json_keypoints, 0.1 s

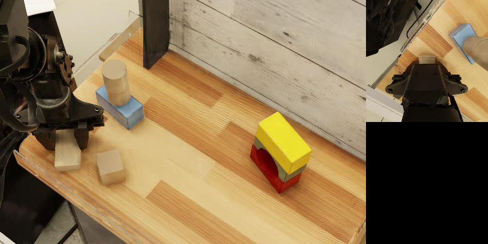R 214 172 19, 1 1 -100, 66 -75 0, 29. Camera 11 -152 616, 43 32 -84, 59 -81 0
{"arm": {"points": [212.9, 171.3, 138.5, 198.1, 190.4, 18.5, 230.3, 154.2, 18.6]}}

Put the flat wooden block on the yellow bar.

{"arm": {"points": [213.1, 170.1, 156.6, 201.1, 186.3, 36.6, 227.5, 157.4, 36.5]}}
